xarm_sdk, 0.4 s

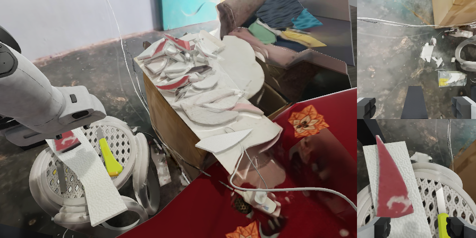R 396 -224 96, 1 31 -95, 100 2 1, 60. L 329 334 311, -2 -1 -100, 1 -100 1, 78. Camera 536 -604 492, 27 57 -78, 90 -43 0
right.set_servo_cartesian([395.9, -224.2, 95.6, 179.1, -18.3, 91.7])
right.set_gripper_position(653)
left.set_servo_cartesian([328.8, 333.6, 310.8, 179.6, 1.2, 0.4])
left.set_gripper_position(850)

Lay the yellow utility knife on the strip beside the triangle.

right.set_servo_cartesian([434.5, -210.3, 77.0, 179.0, -6.6, 91.3])
right.set_gripper_position(598)
